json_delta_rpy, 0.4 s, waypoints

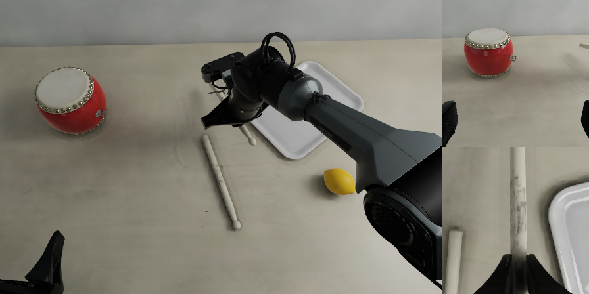R 445 -29 76, 29 9 -95, 42 -91 4, 13. L 174 287 177, 96 -8 -28, -7 -100 3, 100. Camera 81 7 620, 47 0 -88, 0 -100 0

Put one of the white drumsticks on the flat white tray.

{"right": {"position": {"x": 21.7, "y": -58.1, "z": 2.9}, "rotation": {"roll": 3.1, "pitch": -3.8, "yaw": -27.6}, "grip": 0.00}}
